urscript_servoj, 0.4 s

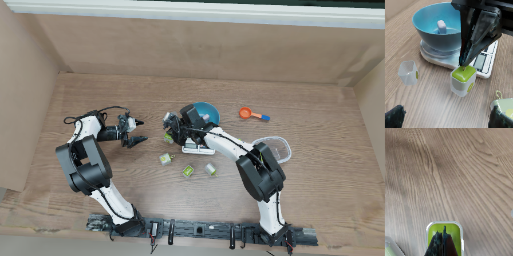R joints 42 121 85 -10 -25 -20, 372 156 112, 19 73 -65, 95 -30 -6, 3. L joints 27 114 77 -66 66 107, 359 261 150, 33 -85 -40, -94 -34 -4, 67. Camera -18 32 928, 46 3 -89, 5 -100 0
servoj([0.7259, 2.1130, 1.4770, -0.1692, -0.4384, -0.3531]) # right
rq_move(247) # right
servoj([0.4739, 1.9897, 1.3391, -1.1557, 1.1441, 1.8629]) # left
rq_move(69) # left

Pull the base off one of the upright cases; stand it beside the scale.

servoj([0.5913, 2.0962, 1.5349, -0.3256, -0.8412, -0.7458]) # right
rq_move(255) # right
rq_move(67) # left
